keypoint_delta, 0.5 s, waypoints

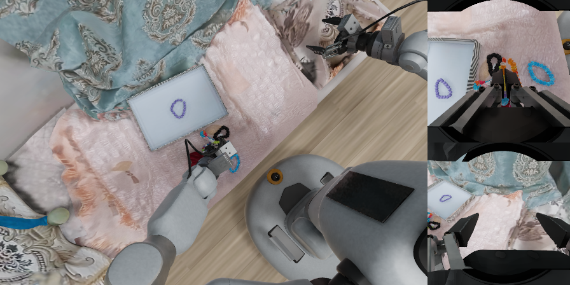R 313 863 448, -70 55 45, 53 -1 85, 98. L 32 1057 119, 26 85 46, 58 25 -78, 6. Camera 1143, 0 99 12, 100 0 0

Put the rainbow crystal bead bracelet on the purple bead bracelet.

L432492574477502511470514485
